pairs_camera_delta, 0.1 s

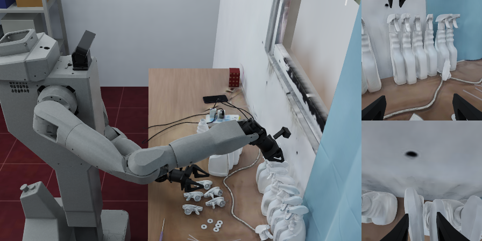R 403 152 1748, 66 56 49, 16 54 -83, 31. L 101 260 1857, 93 12 -34, -35 57 -75, 74. Base. Camera 1404, 0 -83 -56

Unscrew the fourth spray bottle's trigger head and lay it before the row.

R: position x=+10 y=+11 z=+29 rotation rx=+1.0 ry=-1.0 rz=+1.4 grip=-1 | L: position x=+0 y=+0 z=-1 grip=+1 | base forward=+0 left=+0 turn_left=+0.0
